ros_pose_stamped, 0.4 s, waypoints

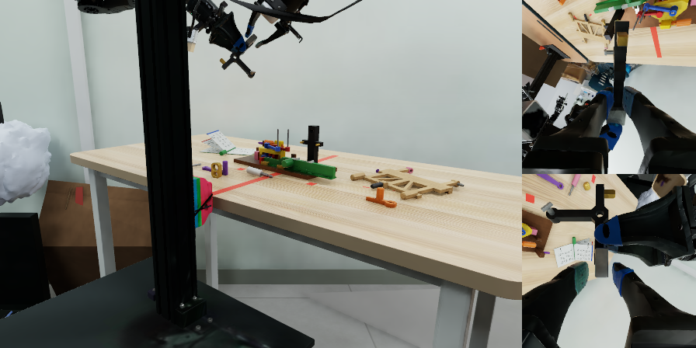R 309 59 322, -19 70 -69, -40 59 70, 25. L 282 69 299, 40 -59 -70, 50 78 -37, 10. Camera -400 -547 230, 75 61 -25, 63 -77 0
right_pose: {position: {x: 0.3094, y: 0.0592, z: 0.3215}, orientation: {x: 0.226, y: -0.891, z: -0.393, w: 0.005}}
right_gripper: {position: 0.0255}
left_pose: {position: {x: 0.2818, y: 0.0691, z: 0.2990}, orientation: {x: 0.194, y: 0.902, z: -0.266, w: 0.279}}
left_gripper: {position: 0.0098}

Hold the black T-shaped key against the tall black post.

right_pose: {position: {x: 0.3063, y: 0.0634, z: 0.3175}, orientation: {x: 0.227, y: -0.891, z: -0.394, w: 0.009}}
right_gripper: {position: 0.0000}
left_pose: {position: {x: 0.2809, y: 0.0696, z: 0.2983}, orientation: {x: 0.194, y: 0.903, z: -0.265, w: 0.276}}
left_gripper: {position: 0.0000}
